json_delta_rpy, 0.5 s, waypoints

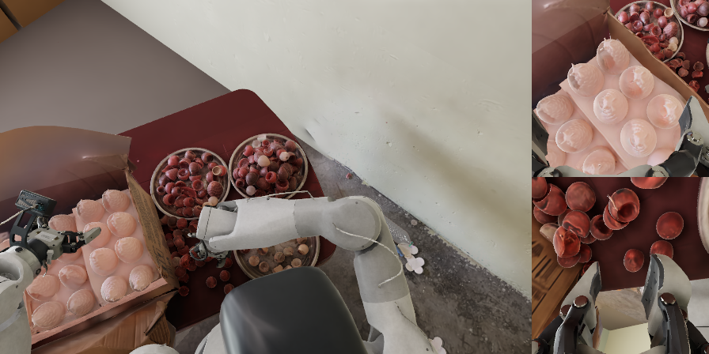R 305 164 84, -5 23 -97, -20 -96 -21, 40. L 360 439 342, 75 -30 -58, -39 -92 -2, 126. Camera 43 17 1169, 42 -3 -91, -9 -100 -1

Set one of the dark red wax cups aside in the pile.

{"right": {"position": {"x": 5.8, "y": 71.7, "z": 0.2}, "rotation": {"roll": 0.9, "pitch": 0.8, "yaw": -28.0}}}
